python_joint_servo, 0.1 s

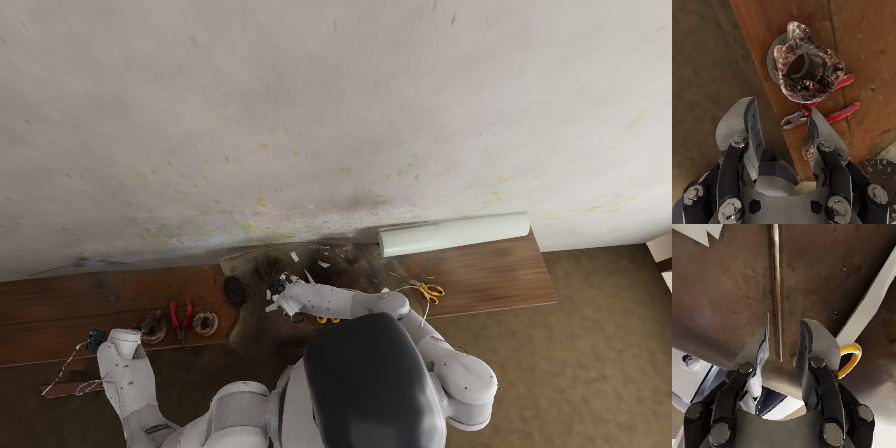R joints -42 -106 -2 -50 -29 35 69, 322 164 60, 8 6 -100, 61 -79 0, 25. L joints 117 -39 -118 -76 13 38 -49, 252 725 164, 24 34 -91, 94 -31 13, 42. Camera 66 23 1395, 40 -3 -91, -11 -99 -2
right.servo_j([-0.739, -1.842, -0.030, -0.875, -0.508, 0.607, 1.203])
right.gripper.move(0.025)
left.servo_j([2.043, -0.686, -2.058, -1.331, 0.231, 0.658, -0.864])
left.gripper.move(0.042)

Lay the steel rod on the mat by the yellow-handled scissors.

right.servo_j([-0.680, -1.729, -0.027, -1.086, -0.511, 0.675, 1.280])
right.gripper.move(0.026)
